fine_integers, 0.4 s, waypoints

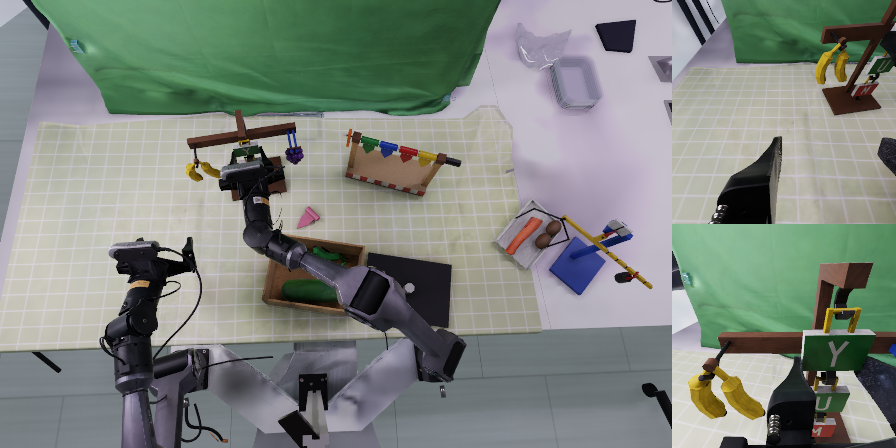R 462 141 201, 97 18 -19, 18 -98 1, 55. L 255 313 192, 82 0 -57, 0 -100 -1, 96. Camera 22 1 1045, 30 -7 -95, -4 -100 6
46180,14146,20124,-23303,-2202,-19291,5545,25489,31326,19226,-27732,105,-14611,9598

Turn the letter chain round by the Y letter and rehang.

46089,14160,20911,-23357,-2297,-19326,4494,25491,31340,19232,-27723,115,-14606,9694
